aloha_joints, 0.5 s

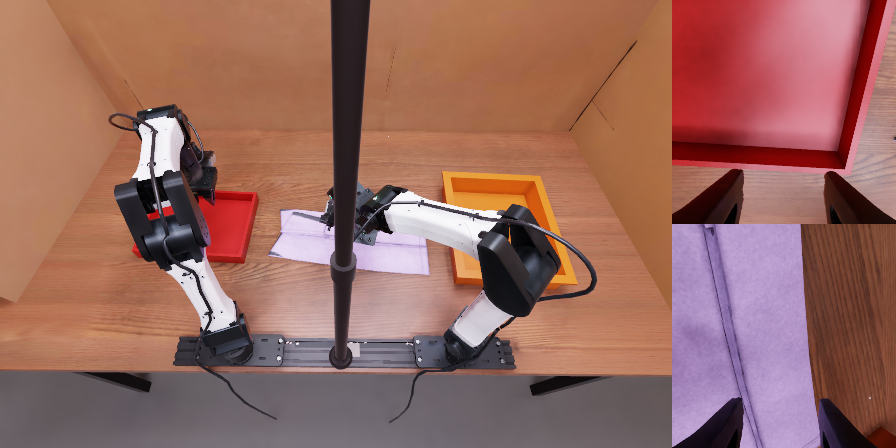R joints 47 91 62 -39 21 -35, 289 -34 121, 51 0 -86, 84 -22 50, 36. L joints 19 106 96 -80 0 19, 323 362 162, 0 -1 -100, 0 -100 1, 38. Camera -190 30 845, 55 0 -84, 1 -100 0
[0.334, 1.849, 1.667, -1.396, -0.001, 0.326, 0.42, 0.821, 1.588, 1.085, -0.675, 0.374, -0.614, 0.40]

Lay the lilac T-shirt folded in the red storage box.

[0.334, 1.849, 1.667, -1.396, -0.001, 0.326, 0.42, 0.598, 1.464, 1.076, -0.848, 0.225, -0.627, 0.40]
